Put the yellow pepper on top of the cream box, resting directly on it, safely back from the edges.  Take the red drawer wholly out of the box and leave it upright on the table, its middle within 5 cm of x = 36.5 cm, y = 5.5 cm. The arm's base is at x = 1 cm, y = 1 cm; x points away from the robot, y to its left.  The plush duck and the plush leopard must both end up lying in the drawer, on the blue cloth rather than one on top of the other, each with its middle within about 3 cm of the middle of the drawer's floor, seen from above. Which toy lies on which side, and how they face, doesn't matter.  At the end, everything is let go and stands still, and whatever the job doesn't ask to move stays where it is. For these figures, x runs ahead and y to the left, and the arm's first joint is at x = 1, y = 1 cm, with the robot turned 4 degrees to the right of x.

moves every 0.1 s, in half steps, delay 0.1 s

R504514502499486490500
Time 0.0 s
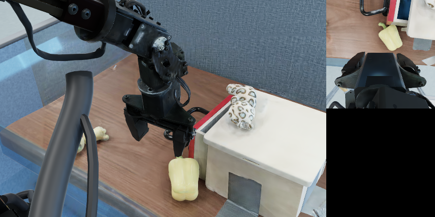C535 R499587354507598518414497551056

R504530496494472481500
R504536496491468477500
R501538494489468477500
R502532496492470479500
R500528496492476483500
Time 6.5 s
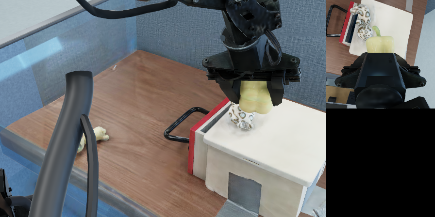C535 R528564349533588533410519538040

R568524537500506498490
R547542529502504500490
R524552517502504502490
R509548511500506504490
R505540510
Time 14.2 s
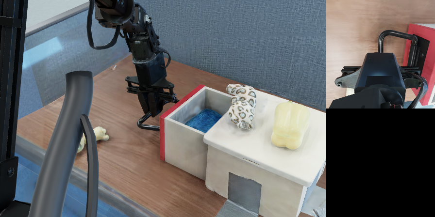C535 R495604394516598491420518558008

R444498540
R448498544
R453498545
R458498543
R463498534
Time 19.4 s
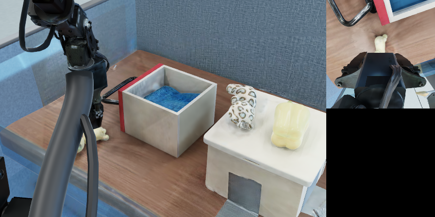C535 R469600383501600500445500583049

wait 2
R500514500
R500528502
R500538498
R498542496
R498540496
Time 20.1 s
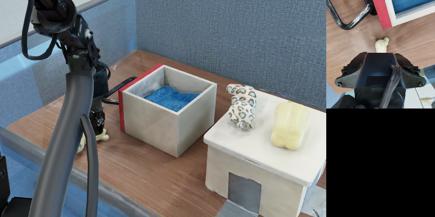C535 R470605384501600502445499584049

R496536496
R496522496498498500460
R498510496498498500460
R498502500500498500464
R498500500500498500483
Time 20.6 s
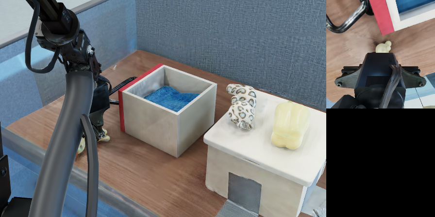C535 R469610383501600501446499584016

R498502498500498500485
R496502500500498500486
R498500500498500500486
R500478504500500500490
R501454508
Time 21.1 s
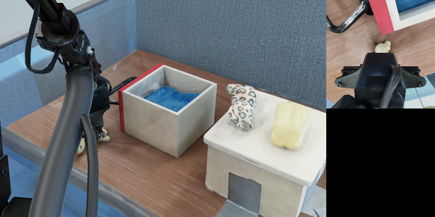C535 R469610383501600501446500584015

R501448506502498500490
R501444510506498497490
R501464508
R503484508
R503492506
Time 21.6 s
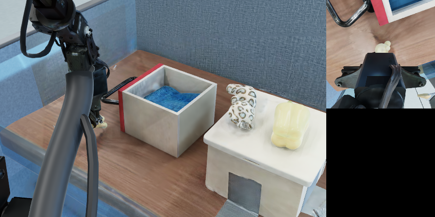C535 R469603383500600500446500584014

R502492504
R502494502
R500494504
R500494504
R500496502
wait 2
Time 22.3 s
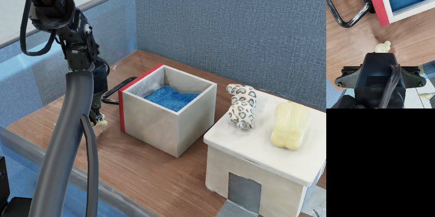C535 R469602383500600501446500584014

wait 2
R506470501500492500490
R512442501500486500490
R525420511504478500490
R536412518504474500490
R553438526502478502490
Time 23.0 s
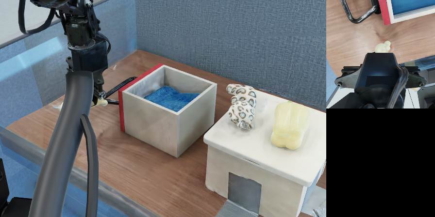C535 R471590384500600499436500577014

R566464531502480502490
R561484524500486502490
R559504522496488502490
R565512525496486500490
R565516525498488500490
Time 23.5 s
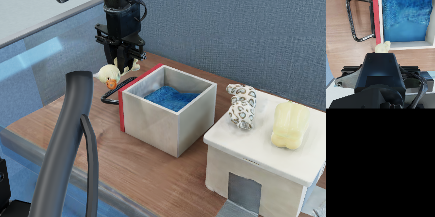C535 R485581391501600502423499564014

R561528526500488502490
R561536526500486500490
R548534519500490502490
R523544506498496502490
R504548498496498502490
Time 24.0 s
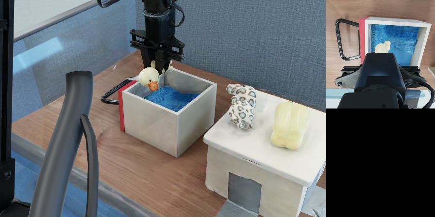C535 R498586397501600502417500556014

R495546494496498502490
R493540495
R493536495
R496532496496496502490
R496528496
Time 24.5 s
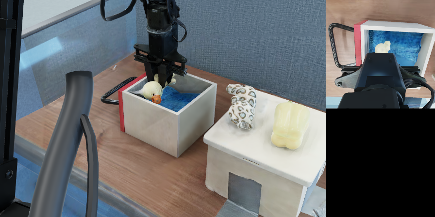C535 R499592397502600502418500557014

R496526496
R500512498500498502514
R502498502502498500513
R502500500500498500509
hold
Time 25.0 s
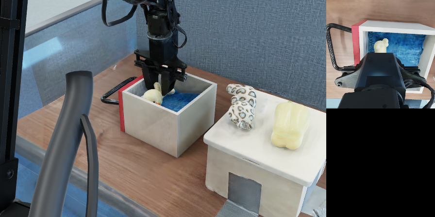C535 R499595397501600502417500556025

R498506498
R498506498
R500506498
R500504496
hold
hold
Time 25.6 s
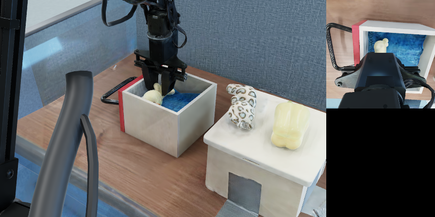C535 R499595397501600502417500556025

hold
R502476500
R506452497
R522440480500494500526
R543426467504488500526
R558438457504488500515
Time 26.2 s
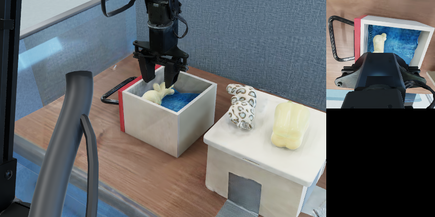C535 R500588395500600499414500550043

R559450455504490500500
R550462460502492500500
R548462461504492500500
R552460458504488500500
R550462460502490498500
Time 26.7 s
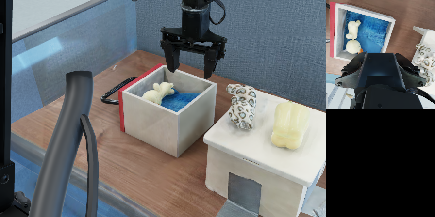C535 R512578384500600500407500538051

R548474459502492498500
R546488461502490500500
R542492463500492500500
R535492470500496500500
R520496482
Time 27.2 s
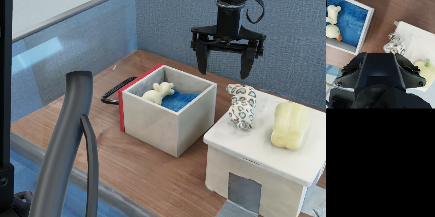C535 R522573376500600501404500527051

R517500486500498500500
R517502486
R517502486500498500500
R517506488
R515506490502498500500
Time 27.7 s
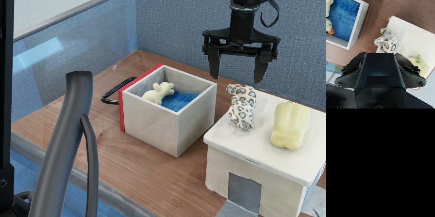C535 R526573372500600501403500524051

R515506490
R515506488500500500500
R509506493
R506506497
R504504500
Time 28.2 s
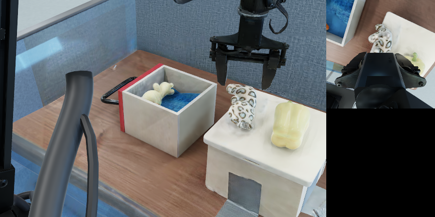C535 R528574370499600500403499523051

R504502500
R504502500
R504502500
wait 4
R498520504502498500500
R495542507500496500500
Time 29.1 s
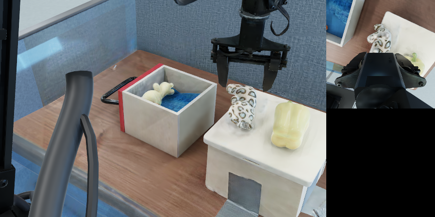C535 R528575370500600501403500523051

R492552503
R490556499
R492534499498498502460
R494514499498498502460
R496502498500500502463
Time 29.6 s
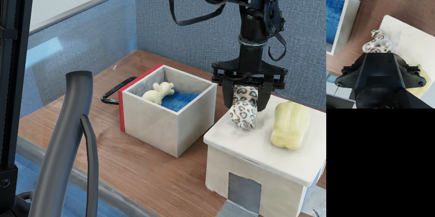C535 R529584370501600502403501522032

R496502498498500502475
R496502500500500502475
R494502501498498502475
R498478498498500500490
R502454496
R506446495500502498490
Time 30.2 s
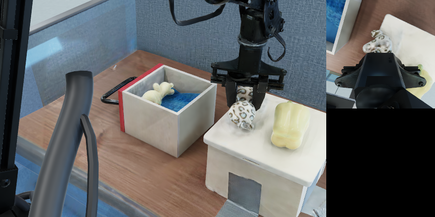C535 R528583370499600500402499522026

R508444497502504496490
R506462497
R504480500
R502490498
R502492498
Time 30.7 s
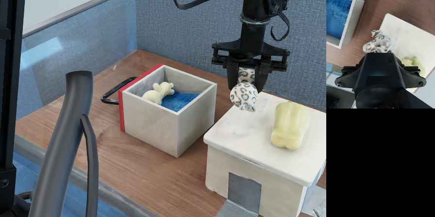C535 R528577370499600501402499522026

R502492498
R502492498
R502492498
R502494500
hold
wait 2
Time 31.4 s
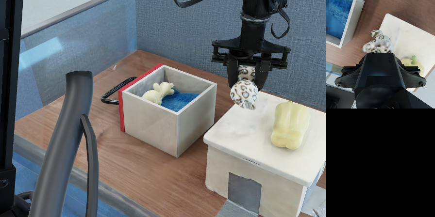C535 R528576370500600501402499522026

hold
R480512518500506498490
R460524537500512498490
R462522536500508500490
R452528543498506500490
R449534548498512500490
R443538550498512502490
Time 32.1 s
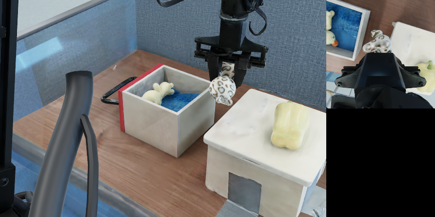C535 R522578377501600502407500536026

R460526535
R460528535498504502490
R452532541498514502490
R447534546498512500490
R461524530
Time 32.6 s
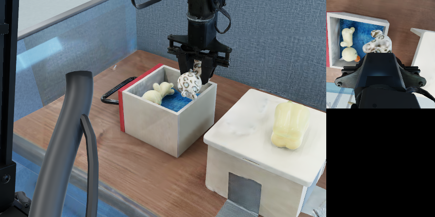C535 R512583387501600503412499548026

R474534517496498502490
R483544510498502502490
R485544506
R488536501
R492534501
